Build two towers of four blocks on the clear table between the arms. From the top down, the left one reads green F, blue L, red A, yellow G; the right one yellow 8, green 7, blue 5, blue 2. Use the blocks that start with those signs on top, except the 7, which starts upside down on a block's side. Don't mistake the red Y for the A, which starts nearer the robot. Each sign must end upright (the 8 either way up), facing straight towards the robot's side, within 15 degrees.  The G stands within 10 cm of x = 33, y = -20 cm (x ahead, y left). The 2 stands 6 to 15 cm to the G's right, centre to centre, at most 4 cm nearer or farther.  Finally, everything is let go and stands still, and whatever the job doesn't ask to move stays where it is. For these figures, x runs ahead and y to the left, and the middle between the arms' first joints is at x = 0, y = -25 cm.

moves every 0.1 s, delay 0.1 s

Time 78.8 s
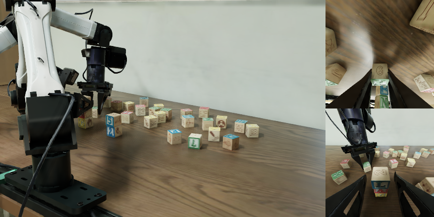C515 R443569519559521578579499439060 L448585545497598480599501490029

R483475481505499503500 L496454508517502498490
R472472472502495503500 L491449506522503500490
R478479464497490501500 L478459497527506502490
R490486461494487501500 L468470491531509503490
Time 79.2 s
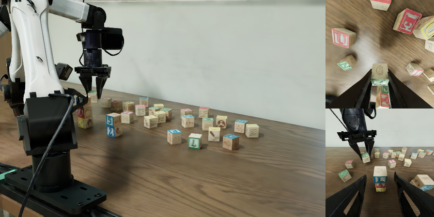C515 R438563513557521580581500442060 L447569547503600501599497485029

R518496458493485502500 L458476483535511502490
R534502458493482503500 L455474482538513500490
R545504460493480503500 L453472483540513498490
R546506462493477502500 L453472485541512497490
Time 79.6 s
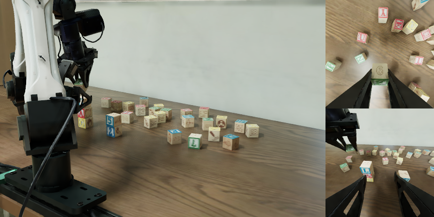C515 R451562498548527583587500450060 L437559539516591538596495471029

R542505466494474501500 L458480481542510497490
R540505469495471500500 L464487476542508497490
R541510469494472499500 L475503467540510499490
R541513469493472499500 L483515462538510500490
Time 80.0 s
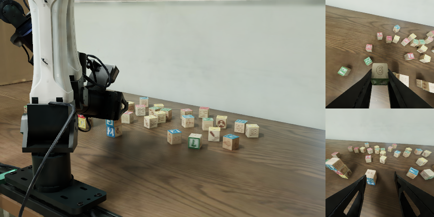C515 R477564485539532586591500458060 L430550529540560570589494455029

R546510469494475498500 L490520459533510497490
R549502471497477497500 L493519459529509494490
R550498474499481499500 L493514470522506494490
R553495478500485499500 L492518479515503499490
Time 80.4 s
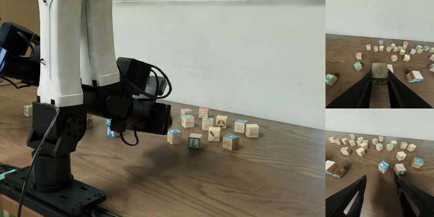C515 R504569471536540584592499461060 L434551512562525575578490439029

R535499484500487501500 L490517492510499505490
R519500489500489502500 L491514498506498508490
R501499498501489501500 L492511502504497507490
R494497502502491500500 L494508502502497505490
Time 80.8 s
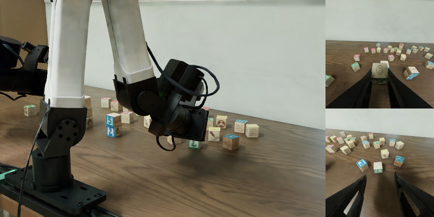C515 R518570464532544584593502464060 L433553510562519576578494438029

R490497504502492500500 L495509502502498505490
R491498504502494501500 L495509501502498505490
R492498503502495501500 L496508501501499504490
R493499503502496501500 L497504501
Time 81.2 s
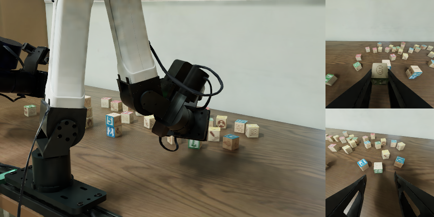C515 R517570465529543586595501468060 L432555510561520577579498439029

R494499502501497500500 L499502501
R496499501
R497499501
hold
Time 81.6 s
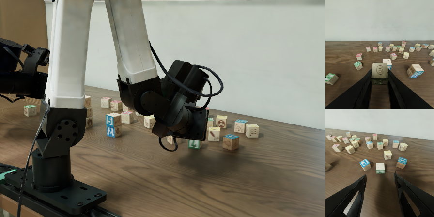C515 R516569466526542587595502470060 L431555510560521577579498439029

hold
hold
R504501506500501500490 L507500501500501500490
R509502511500503501490 L515499503500503500490
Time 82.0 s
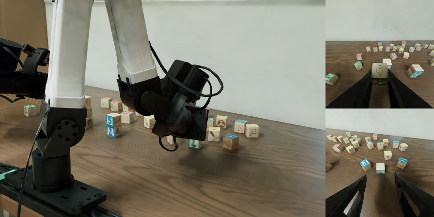C515 R516569466526542587595502470055 L431555510560521577579499439029

R513507524500502500495 L525497509
R516511535500501500500 L536492515500502497490
R513519536499500501500 L542491518499502496490
R511523531499501502500 L541492519499502496490
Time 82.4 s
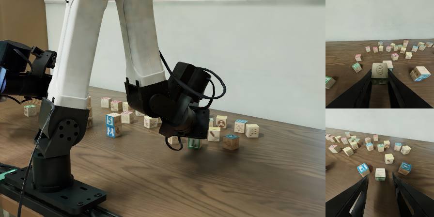C515 R519572475524541588596500473050 L438557515558522578580501440029

R507526519 L532496514499502496490
R505528510500502502500 L524500509500502497490
R504524504499503502500 L516501504500502498490
R502520503499502502500 L512499503500502497490
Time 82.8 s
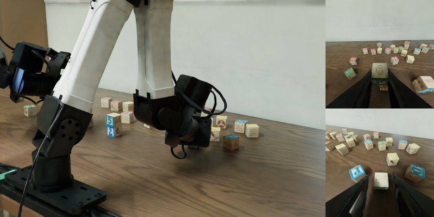C515 R520581479523542588596501474050 L443560519558523579580502441029

R503509503 L512494502500502496490
R503505503 L511493501499502496490
R503502503 L511493501499502497490
R502502503 L510492501499502496490
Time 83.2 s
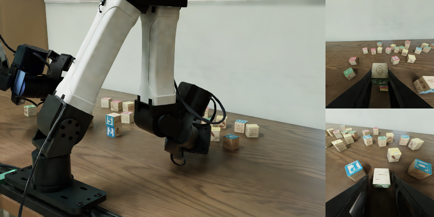C515 R520583479524542587596501474050 L443560520558522579581501441029

R502502503 L510492501499502496490
R502502503 L508494500499502497490
R502503502 L506495500
R502501501 L503497500
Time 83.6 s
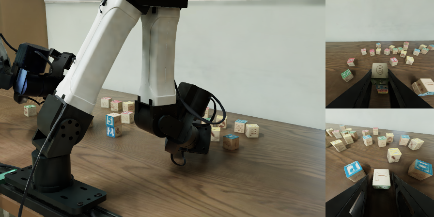C515 R520583480524542587596501473050 L445559520559521578580499439029

L501498500
hold
hold
hold
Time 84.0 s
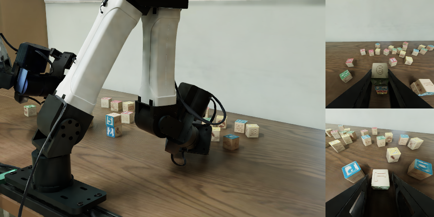C515 R520583480525542587596501472050 L446559520560521577579499439029

L500498500
L500498500
L500498500
L500498500
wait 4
R500499500500500500469 L500503500
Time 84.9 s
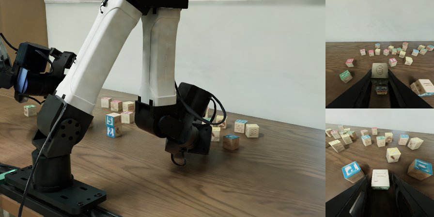C515 R520583480525542587596501472050 L446558520560521577579499439029

R500499500500500500469 L500506500
R500498501501500500486 L500506500
R499497501501500501490 L499509500
R500483501504500499490 L499509500500500502532
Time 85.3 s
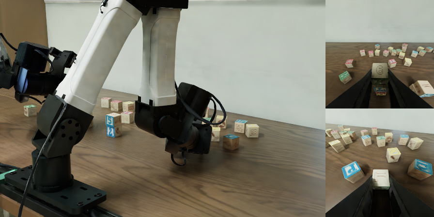C515 R520583480525542587596502472030 L446558520560520577579498439029

R502469502507500497490 L499507500500500501532
R499452502510496492490 L498506501500499501518
R494441501511492488490 L496506502500498501500
R491449496502487486490 L492496497500497498500
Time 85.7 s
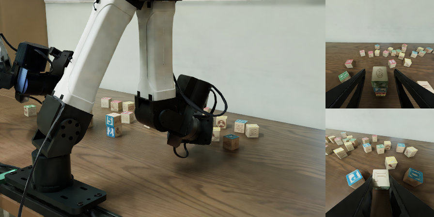C515 R521572482525534591597497474030 L446557520560519577579497439060

R492461491493483484490 L488485493500495494500
R494483484480479488490 L479480481500497495500
R497495482472475490490 L472484469499500499500
R496495480469471489490 L457492473499503503500
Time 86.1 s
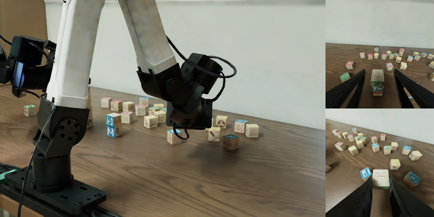C515 R515571476505557582600503492030 L444550514562517577578493438060

R498492482469468485490 L448493482499505503500
R500490483470466480490 L434499502499501504500
R500496483468465480490 L427505514499499505500
R494506485465464480490 L439512517499497506500
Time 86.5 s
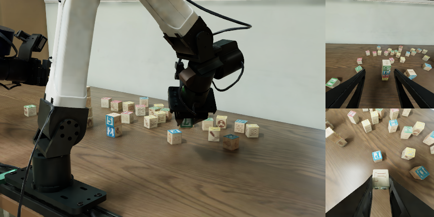C515 R512568470485583554597503523030 L423546513562520576578495438060

R492511484464464479490 L455515514499497506500
R491511483464464476490 L478517505499500507500
R491511481464465475490 L490517501500502506500
R493504483467466471490 L497516498500503506500
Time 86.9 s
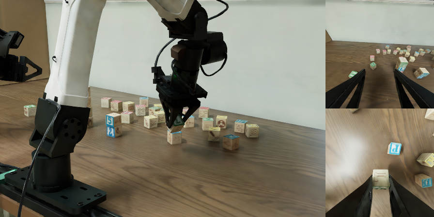C515 R505570467489598514581501558030 L412544517559520578580493441060

R496497485470467467490 L497518498500502507500
R491501485474468469490 L497517499500501507500
R484508483475469471490 L497517499500501507500
R484516482480475477490 L497515499500501506500
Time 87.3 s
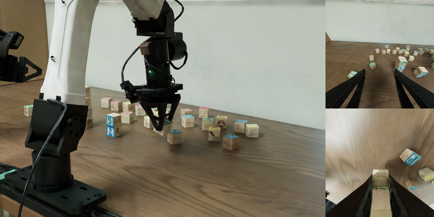C515 R498572466517598487555501584030 L412546516560521577580495440060

R488519486487480481490 L498510500500500504500
R497519487492488487490 L499505500
R501520488494493492490 L499502500
R504517490495497496490
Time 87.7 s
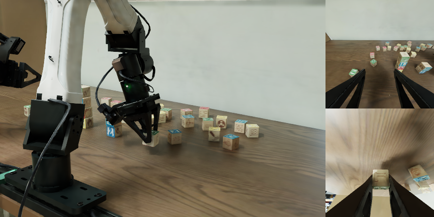C515 R494578465534593485541500591030 L412549516560524577579498439060

R502518489495498498490
R500515488495498499490
R499512488495498500490
R499508489495498500490
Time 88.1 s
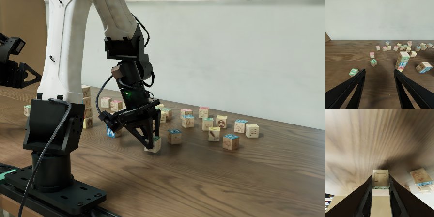C515 R495581465536592485540499591030 L412549516559524577579498439060

R499508490495498500490
R500507490495498500490
R500507490495498500490
R500506490496498499490
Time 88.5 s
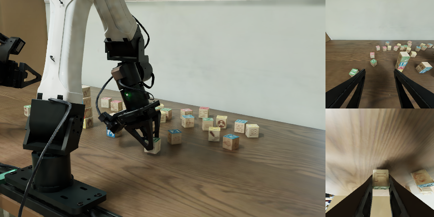C515 R495581465535592484540500592030 L412549516559524577579498439060

R500505491496498499490
R500504492496499500490
R500503495
R500502497
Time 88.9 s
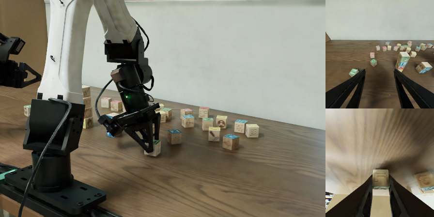C515 R495583463536592482539502592030 L412549516559524577579498439060

R500501498
hold
hold
R500500499500500500540
R500499500501500500540
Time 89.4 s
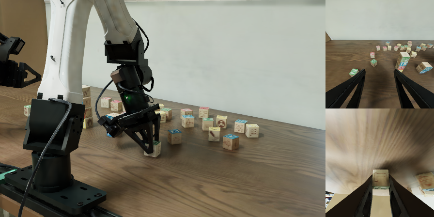C515 R495583463536591482539503592046 L411549516559524577580498440060

R499499500502503500531
R498499501503505500510
R497498504506516502505
R497498506509526504500
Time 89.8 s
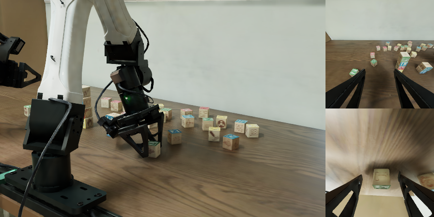C515 R494583462536591481542503591077 L411549516559524577580498440060

R496497508511540507500
R498496512512550508500
R499497511513559508500
R498498510514563507500
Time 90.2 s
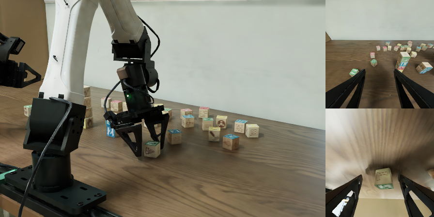C515 R493583462521594473574503567077 L411549516559524577580498440060

R499495509516566506500
R499492511517568504500
R501490512517569502500
R501487512517569500500
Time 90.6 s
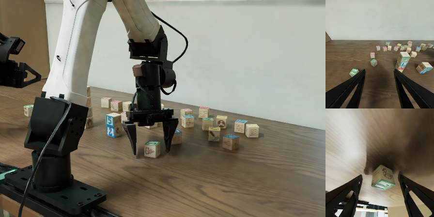C515 R493584461502597477599500511077 L411549516559524577580498440060

R501490511514570499500
R499494508510571499500
R498497507506571501500
R498495507503572502500
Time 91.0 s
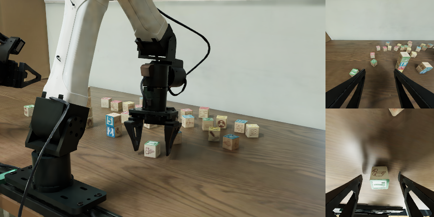C515 R492584462493599486585499448077 L411549516559524577580498440060

R499495507501573503500
R500496507500573504500
R502492510502572504500
R504489511503571504500
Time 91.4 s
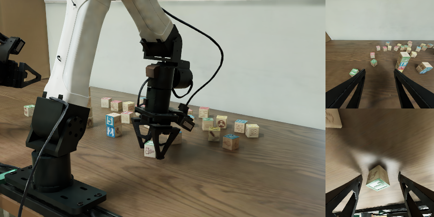C515 R492584462485599492534498406077 L411549516559524577580498440060

R504489509504564504500
R505490507505558503500
R503494504504544503482
R502498503502532503482
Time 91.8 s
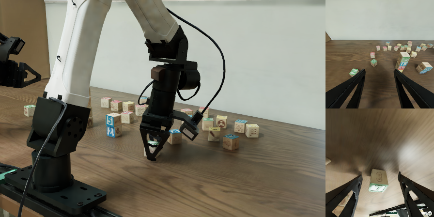C515 R493584463481598502479498402069 L411549516559524577580498440060

R501497503502520503491
R502495504503513501500
R502495504503508501500
R502495504503506500500
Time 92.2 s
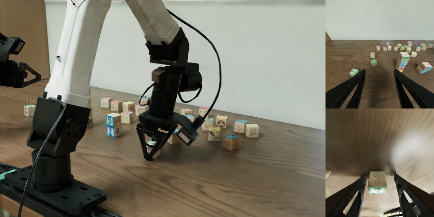C515 R493585463480598503466496406060 L411549516559524577580498440060

R503495504503505500500
R503495504503505500500
R502495503503504500500
R502495502502502500500
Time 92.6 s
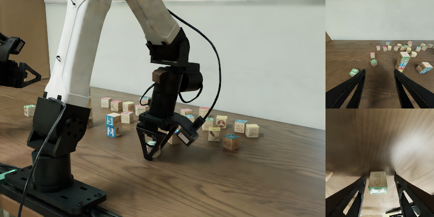C515 R493585463480598505462497407060 L411549516559524577580498440060

R501495502
R501496502
R501497502
R501498501
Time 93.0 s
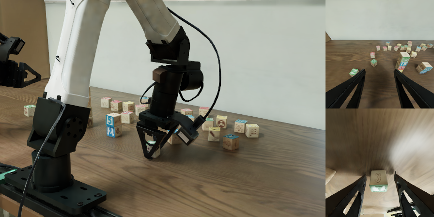C515 R493584464480598507462498408060 L411549516559524577580498440060

hold
R501499501
R502499502
R502499502
R502499502
R502499502
R502499502
R502499502
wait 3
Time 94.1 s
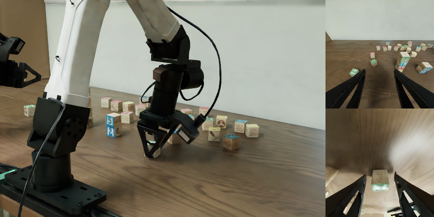C515 R494583464480598507462499408060 L411549516559524577580498440060

hold
R500500500500500500460
R500500500500500500460
R500500500501500499481
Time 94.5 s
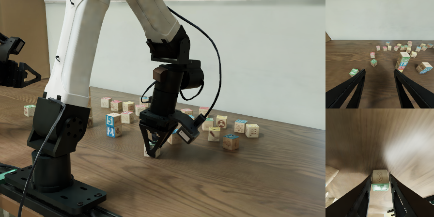C515 R494583464480598507462499408030 L411549516559524577580498440060

R499500500500500500490
R504488501501500497490
R510475504503500493490
R510465501499497488490
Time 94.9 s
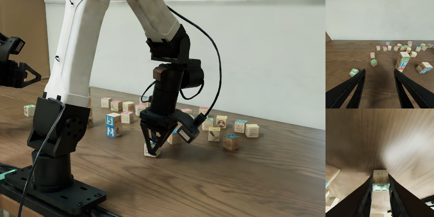C515 R494581465482598509462501408030 L411549516559524577580498440060

R507462495494494485490
R498469496489487477490
R490475501487479470490
R485479506489473464490
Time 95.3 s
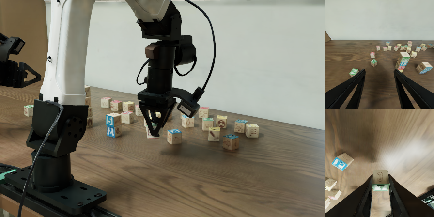C515 R493569466500600503475503403030 L411549516559524577580498440060

R484482504490472460490
R483487501492471457490
R484487502494470455490
R485486502497470455490
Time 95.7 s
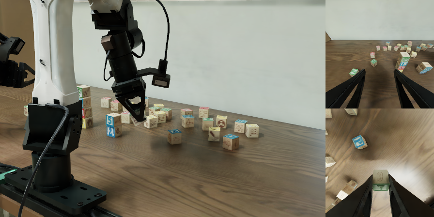C515 R483564471537592508511504401030 L411549516559524577580498440060

R485484503499469455490
R484489502500468456490
R483493502499466456490
R482501502499466457490
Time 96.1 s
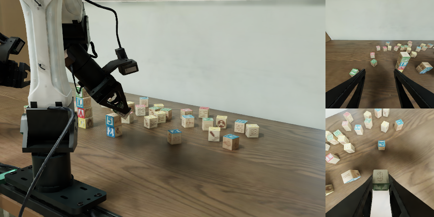C515 R473562477562569537548503412030 L411549516559524577580498440060

R481506502498466458490
R482506501505472464490
R482505501511476470490
R489509495508485476490
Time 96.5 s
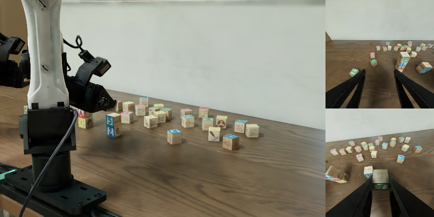C515 R464558485560532573574511434030 L411549516559524577580498440060

R494516490500491481490
R499517489494496486490
R500514490492498490490
R501512490492499493490
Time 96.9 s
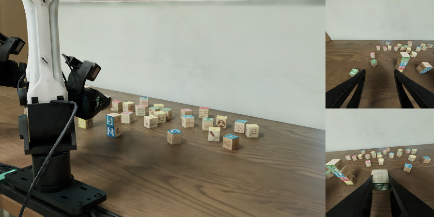C515 R463560485558521579580505440030 L411549516559524577580498440060

R500509491494500495490
R500509492495500496490
R500509492496500497490
R501508493497500498490
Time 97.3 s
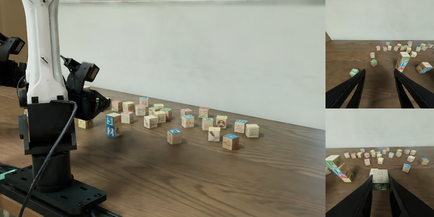C515 R463561484558521579580500440030 L411549516559524577580498440060

R501504496
R500501498
hold
hold
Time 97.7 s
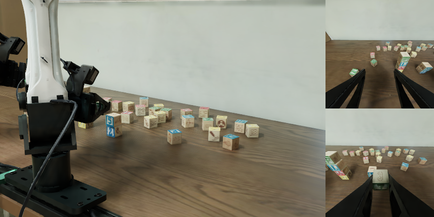C515 R463562483558522578580498440030 L411549516559524577580498440060

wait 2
R499499508500499500490
R499499516500497500490
R502498529
R505495540502498501490
R507495543502499501490
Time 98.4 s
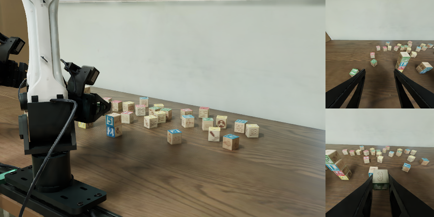C515 R464563488558522578581497441030 L411549516559524577580498440060

R508496543502500501490
R507502532
R507507522499500500490
R505508512
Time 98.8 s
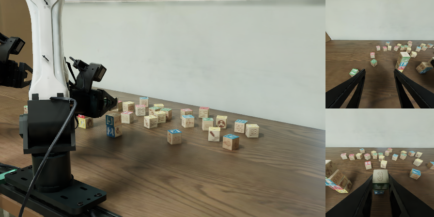C515 R466564497559522577580497440030 L411549516559524577580498440060

R503502510
R502498509
R502497509
R502496509503499501490
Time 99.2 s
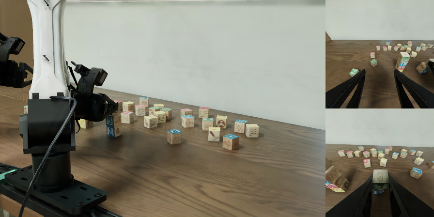C515 R466566497559523577580496440030 L411549516559524577580498440060

R502496509503499501490
R502496508
R501497506
R500498504
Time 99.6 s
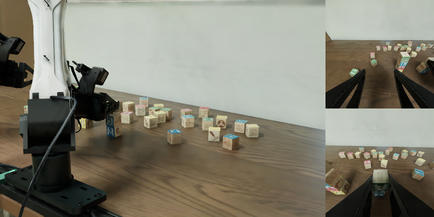C515 R466565499559522578580498440030 L411549516559524577580498440060

R500499502
hold
hold
hold
